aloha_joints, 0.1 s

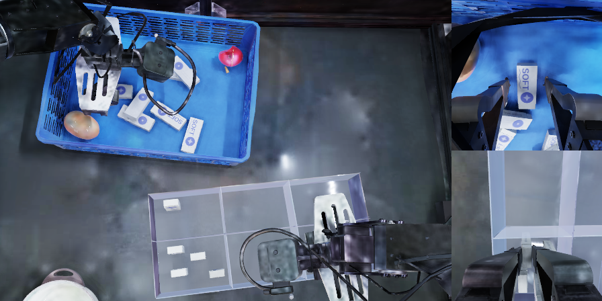R joints -3 -4 41 1 44 -10, 8 -160 63, -1 14 -99, 99 11 0, 8. L joints 44 25 11 0 55 45, 288 165 19, -1 0 -100, 100 -4 -1, 39. Camera 1 0 729, 24 -4 -97, -1 -100 4
[0.764, 0.431, 0.187, -0.006, 0.952, 0.791, 0.63, -0.048, -0.070, 0.716, 0.026, 0.765, -0.170, 0.12]

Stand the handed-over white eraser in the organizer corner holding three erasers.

[0.764, 0.431, 0.188, -0.006, 0.951, 0.793, 0.57, -0.050, -0.070, 0.716, 0.030, 0.765, -0.177, 0.00]
